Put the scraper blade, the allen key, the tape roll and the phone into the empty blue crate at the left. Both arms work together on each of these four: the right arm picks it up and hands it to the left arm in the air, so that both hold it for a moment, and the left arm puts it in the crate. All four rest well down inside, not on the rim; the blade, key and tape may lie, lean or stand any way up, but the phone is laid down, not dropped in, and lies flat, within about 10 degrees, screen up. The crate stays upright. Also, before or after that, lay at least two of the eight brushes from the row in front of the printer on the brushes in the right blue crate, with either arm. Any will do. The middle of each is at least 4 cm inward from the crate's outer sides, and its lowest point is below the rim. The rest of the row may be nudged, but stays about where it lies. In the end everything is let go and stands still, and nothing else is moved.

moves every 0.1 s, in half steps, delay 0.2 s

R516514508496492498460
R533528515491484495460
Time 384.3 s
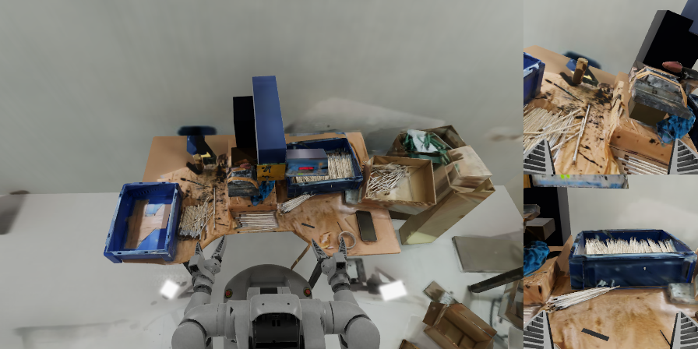C555 R570807378496537593600498505119e556766217 L444805376501535594593466512119e460764213

R545538523487480495460
R546540528487476495460
R543534531489478495462
R544534532489478495485
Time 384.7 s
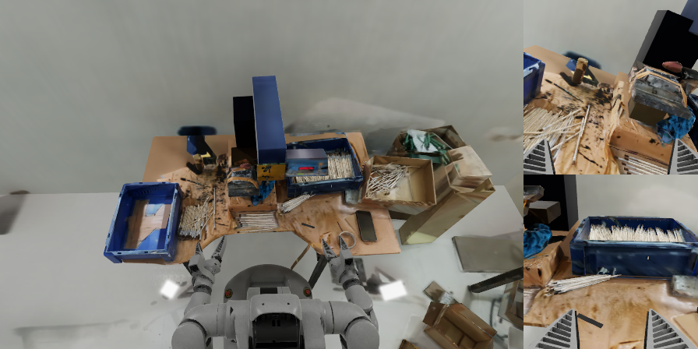C555 R578815380485545588598496518043e566777224 L444805376501535594593466512119e460764213

R548538529488476494500
R548536529488478494500
R546536528488476494500
R551538528488476494500
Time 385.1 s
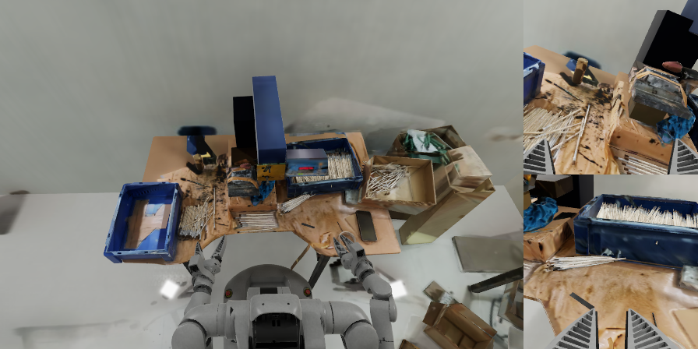C555 R586822385475552581595495532027e582786236 L444805376501535594593466512119e460764213

R551534528488478494500
R550532530489476495500
R553534532488474492500
R554532530488478492500
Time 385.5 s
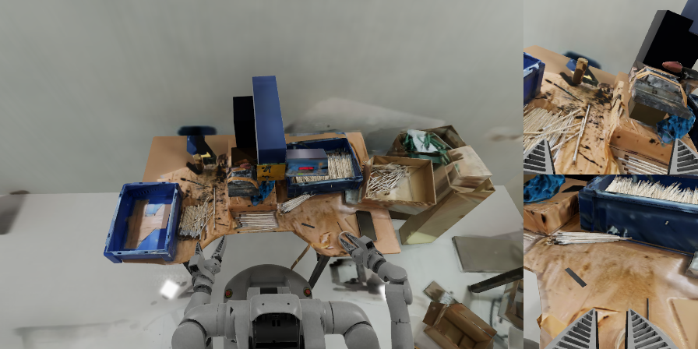C555 R596832389463562569587497549027e602786251 L444805376501535594593466512119e460764213

R548530529490478493500
R544528525492480494500
R540522523492484494500
R533518519493486496500
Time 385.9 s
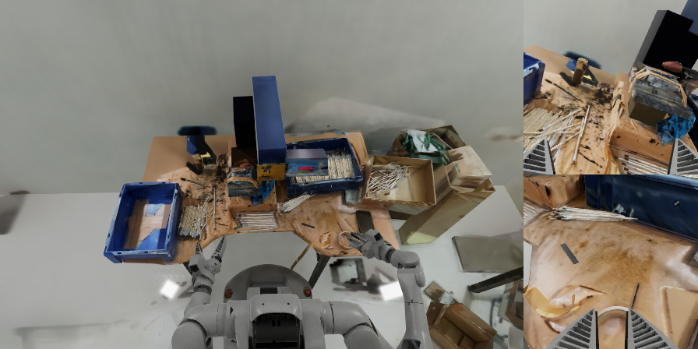C555 R606839394456569558579498562027e614783264 L444805376501535594593466512119e460764213

R523510516496490495500
R520508515497492496500e527474527
R513508509496492498500e526472524
R519508507497494496500
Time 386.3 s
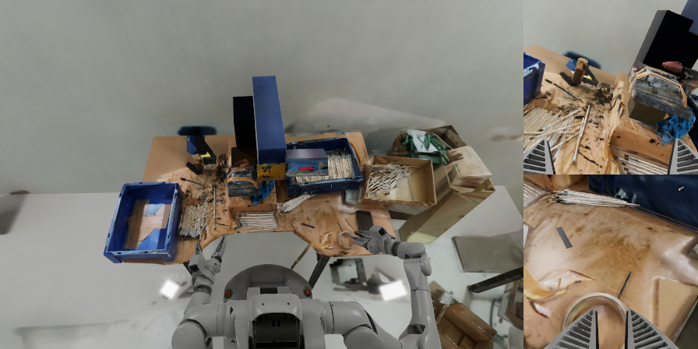C555 R610843396453572552574499568027e619780273 L444805376501535594593466512119e460764213

R512506508499494497500
R506504505498494499500
R508504506
R508504506498496499500e517478515
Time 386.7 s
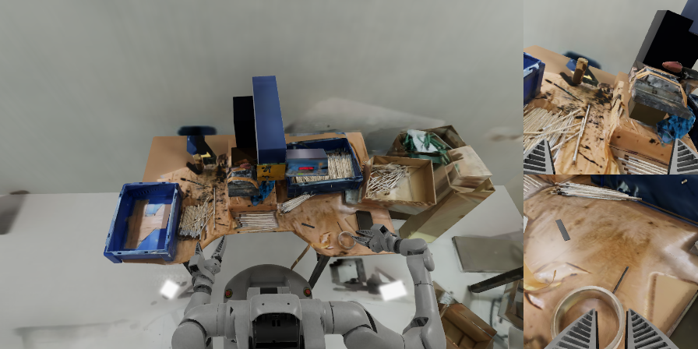C555 R613845397452573548571500570027e623776277 L444805376501535594593466512119e460764213

R508506506e520474515
R510504503497496496500
R505504498
hold
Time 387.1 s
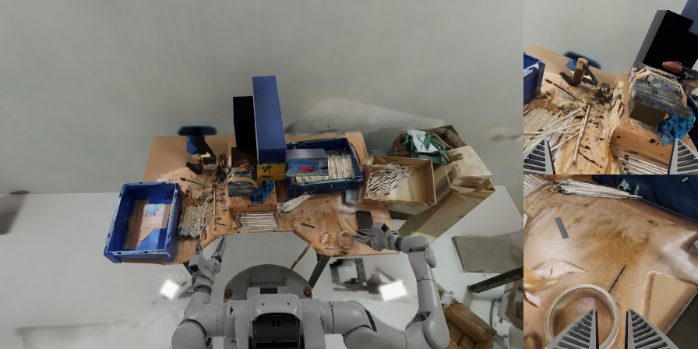C555 R615846398452574547570500572027e625774279 L444805376501535594593466512119e460764213

hold
R496500500
R496500500
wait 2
R486512513
R478522525
R485514528
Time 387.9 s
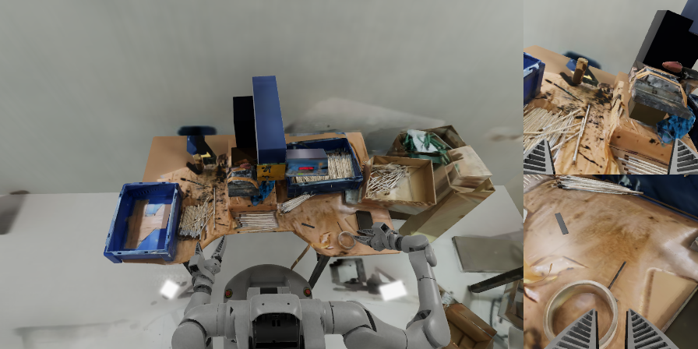C555 R613847398451575545569501572027e625773281 L444805376501535594593466512119e460764213

R492510525
R495516518
R497514514
R498510513
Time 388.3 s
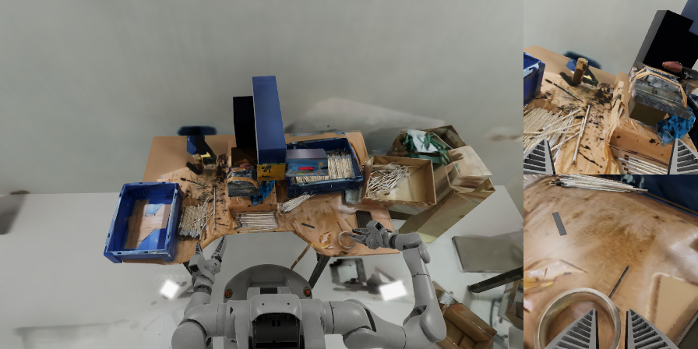C555 R610851402451575545569501573027e624775284 L444805376501535594593466512119e460764213

R501512507
R503512504e503496499
R504512502e503496499
R504510500
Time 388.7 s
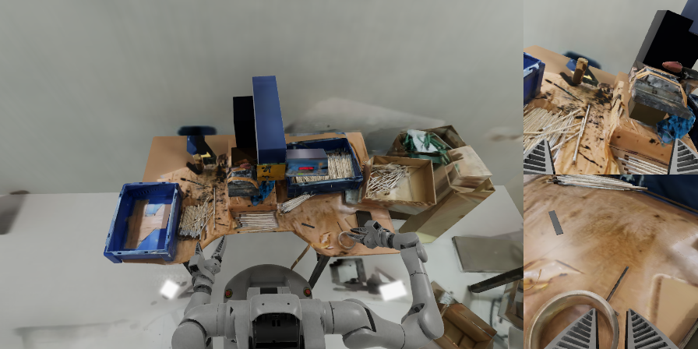C555 R610853404451574546569501572027e623776285 L444805376501535594593466512119e460764213

R504514500
R504510502
R504506502503500499495
R504504502502500501495
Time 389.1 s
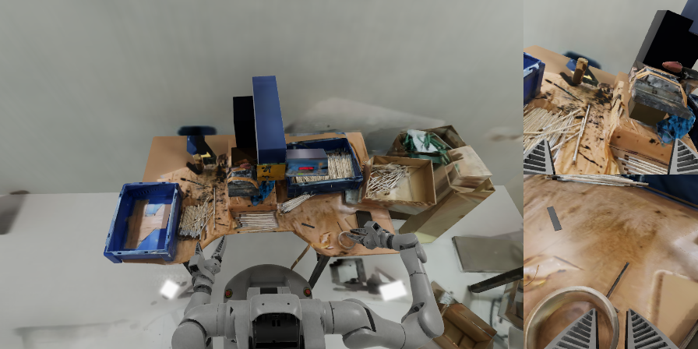C555 R610855403451574546569501572027e624776285 L444805376501535594593466512119e460764213

R504504500500502500494
R500502500500502500494
R500502500500500500494
R504500500500500500494
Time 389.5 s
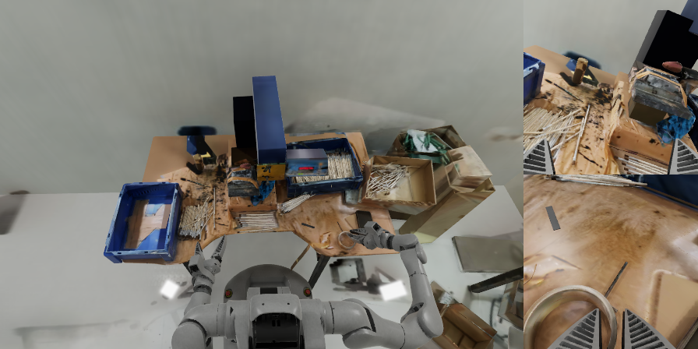C555 R610856404451574546569500573017e623776285 L444805376501535594593466512119e460764213

R504500500500500500495
R503502499500500500495
R500502500501500498495
R500502500501500498495
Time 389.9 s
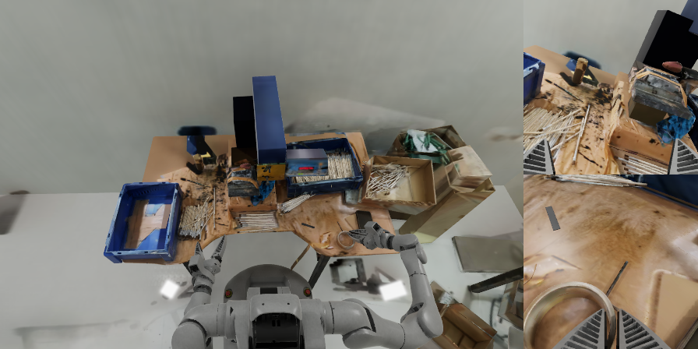C555 R610856404451574546569500572010e623776285 L444805376501535594593466512119e460764213

R501502498498500499495
R505502498498502499507
R504502500
hold
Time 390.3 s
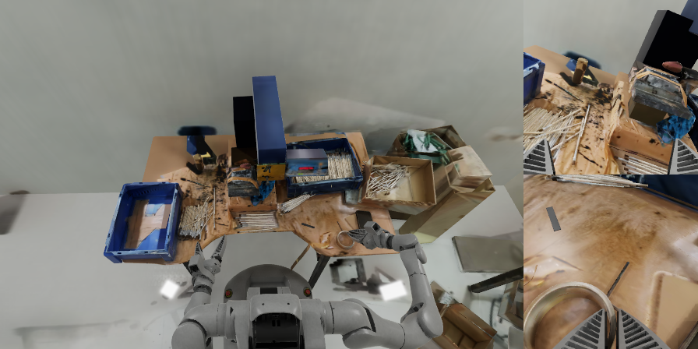C555 R610856404451574546569500573009e623776285 L444805376501535594593466512119e460764213

R504502500
R504502500
R504502500
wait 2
R503472499 L510502507498506504460
R503442499 L522502514495512506460
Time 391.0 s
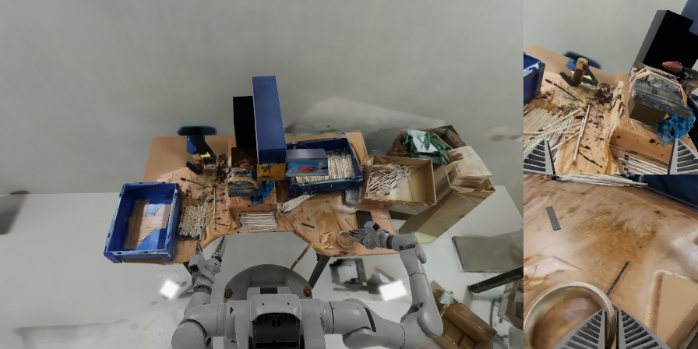C555 R610856404451574546569500572009e624776285 L444805376501535594593466512119e459764213

R486434497 L530500520494516508460e428538517
R471440492 L530500520495516509460e418540521
R467446494 L535500520495518509468
R453464496498496499500 L533500519495516509491
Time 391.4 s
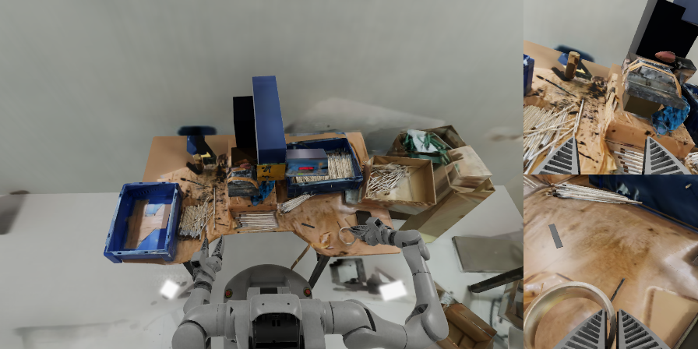C555 R609844405452574547570500572009e626773284 L447806378506538592595470506055e453769216

R437476499 L531496523495516509500
R431478503 L529498522495516509500e449548548
R428482504502498501500 L529496522496516507500e449548552
R427484503502496501500 L530498520495516509500
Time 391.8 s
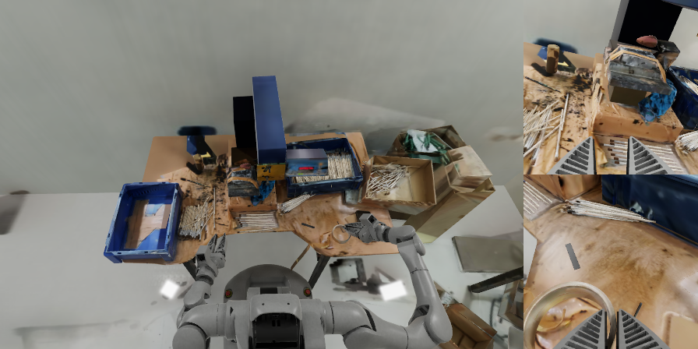C555 R597837405451575546568500573009e627771283 L454807382515543589597476496032e442779224

R427488503 L530498520495516509500
R426486505 L529496522495516509500
R425484506500496500500 L529496522495516509500
R425484506 L528494524496514507500e456538581
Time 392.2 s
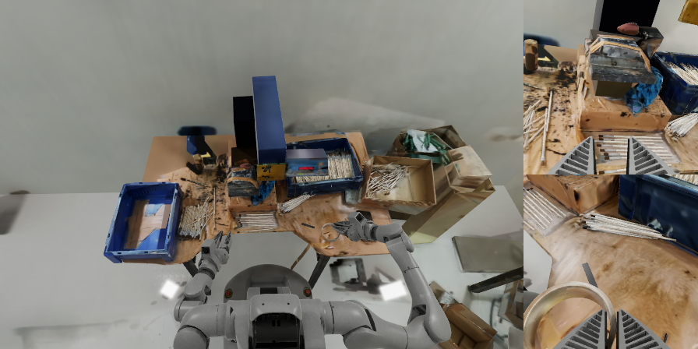C555 R584835405451574545567500574009e626771283 L459807385521547586597480487032e434787234

R428482508 L527496523496514507500e452530581
R427482507502496501500 L520502522496516512500
R427482507 L522500523496516512500
R427480512 L520502522495514511500
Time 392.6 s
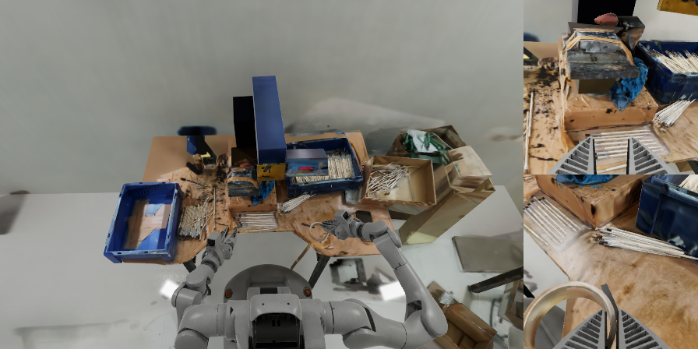C555 R568833406450575544566500576009e625773288 L467807389529552581596484476032e424794252

R425480511502498501500 L517504524494514512500e402470591
R427478512 L511504526495514513500e417468588
R427476512502496501500 L516500526496514512500
R425476511 L521498524497514510500
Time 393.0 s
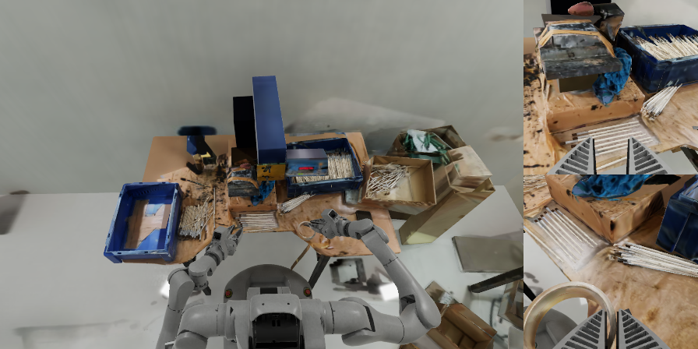C555 R553831406449575543565500576009e623776295 L472809392534557575594489466032e408790267

R426474514 L520498526497516510500e443456581
R424476513502498501500 L521500524495516509500e435438579
R422476512e469516556 L518498527495514511500
R424474513504496502500e470512554 L518496527496512512500
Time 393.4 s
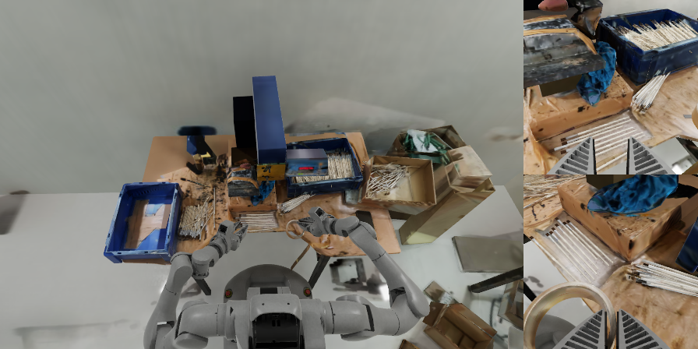C555 R539829407449575541563501577009e617781304 L478809395539562568590492456032e398784283

R427474515 L518492531499512511500e460432574
R422476512 L521492529498514508500e460424569
R419476508502496501500e455512558 L518494527495514509500
R448482505e485494537 L507492522499508506500
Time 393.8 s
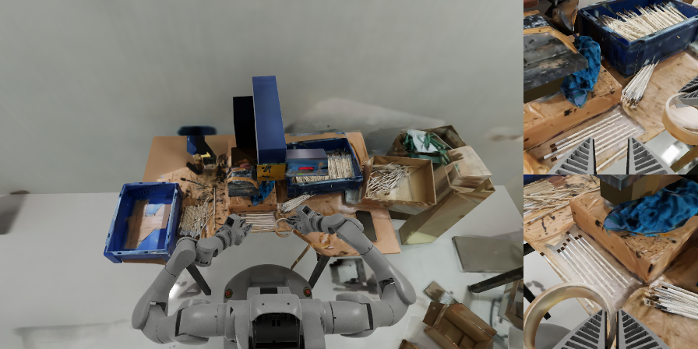C555 R525826409448575542563500578009e610784313 L484810398541567561585496447032e391773297

R466482514 L503488524502506505500e482448536
R461488511 L513500514497508505500e482440540
R451488504e477500531 L506492523499506506500
R461488505501498503500 L507488522500506504500
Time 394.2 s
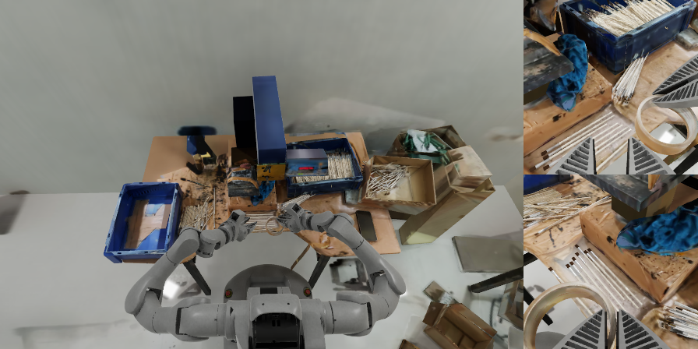C555 R516824409448575541561499579009e605786320 L487811400543570557581497442032e388764306

R472488510 L508492515500506504500e493458528
R477490506 L507496508e488452519
R481494502e503486517 L501490516502502501500
R482498500e511480517 L505494512499504502500
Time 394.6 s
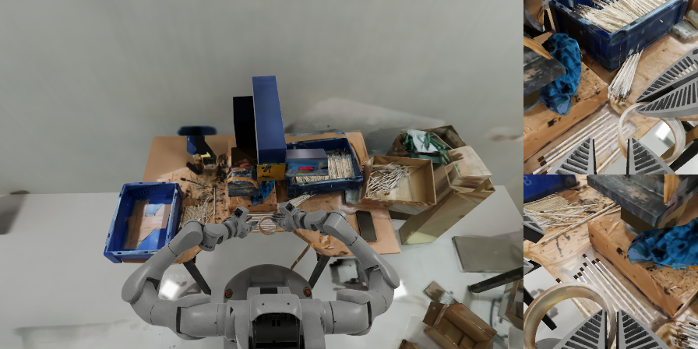C555 R509823410447574541561500579009e602785325 L489811403543573554579499438032e387757314

R492492512 L504498509498504504500e498472521
R491490509 L505496507499504502500e495466518
R487494503 L503488513502504501500
R485498499500498500500e512478515 L503494513
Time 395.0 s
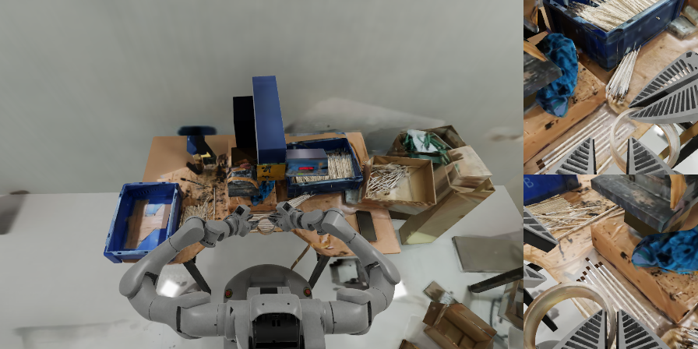C555 R507822411447574541561500579009e603783327 L491811403544574551577499436032e387752317

R485500499e520472517 L504498509501504503500
R501490516 L504500505e500482513
R502492510 Le498480508
L495492509
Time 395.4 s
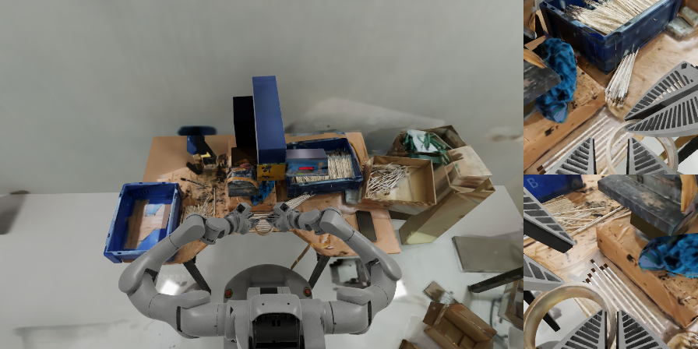C555 R504822410447574540560500580009e604781329 L492811404545575549575499434032e387750319

L498496504
hold
hold
hold
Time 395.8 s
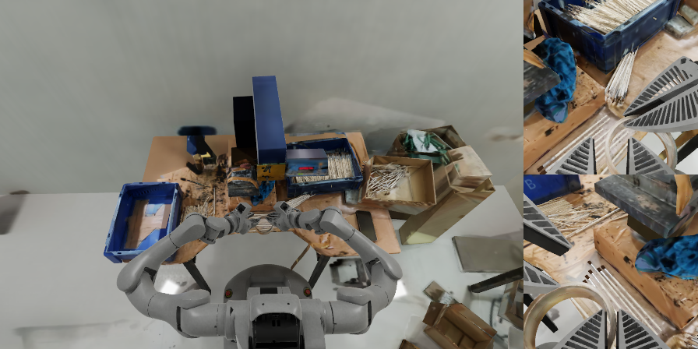C555 R504822410446574541560500580009e604781329 L491810405544574550575500434032e387749320

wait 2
L507516513
L514530521
L515524514
L512522508e507498517
L507524508497500501500e504492513
L501516516
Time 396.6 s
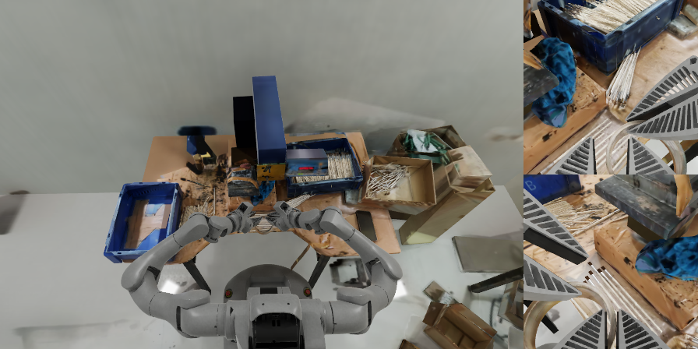C555 R504822410446574541560500580009e604781329 L494816407545574550575500434032e388751322

L500510513
L503512504
L503514499
L504516497
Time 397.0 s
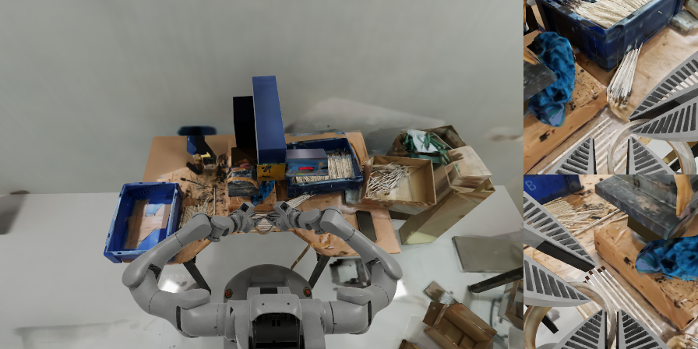C555 R504822410446574541560500580009e604781329 L494818410544574550575500434032e389751323

L503516499
L501516498e497492501
L501514498e497490501
L495502504502498501495
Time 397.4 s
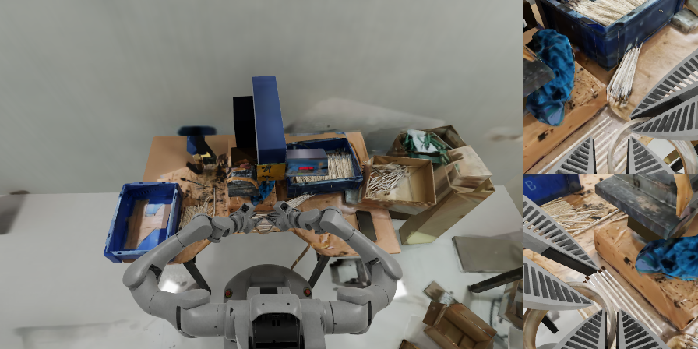C555 R504822410446574541560500580009e604781329 L495822409544575549575499434032e389751323

L499500502500498500495
L500500500500500500494
L502502496498500499494
L500502500500500500494
